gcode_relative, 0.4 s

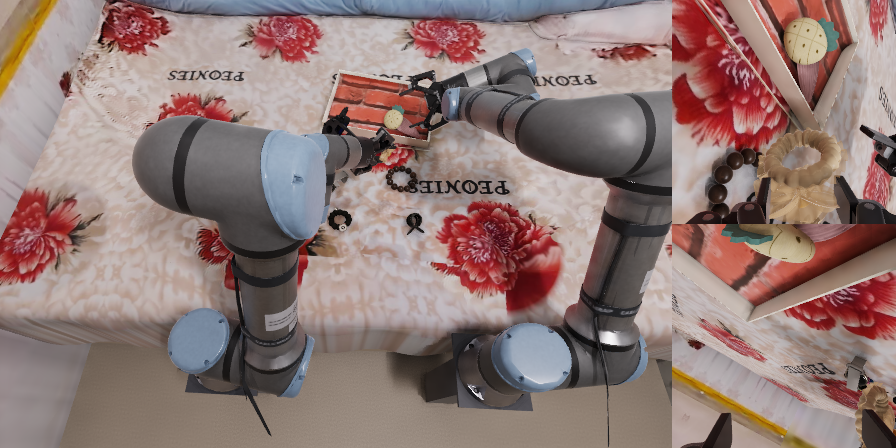R 636 -104 149, -13 89 -44, -80 -35 -48, 87. L 517 -58 120, 51 -60 -62, 35 -52 78, 46. Camera -124 43 932, 46 2 -89, 5 -100 0

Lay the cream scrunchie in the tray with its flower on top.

T1 G91 G1 X0.1 Y0.1 Z0.0 A-0.2 B-0.1 C-0.2 S87.6
T2 G91 G1 X48.2 Y5.2 Z19.7 A-18.2 B19.7 C13.5 S34.4
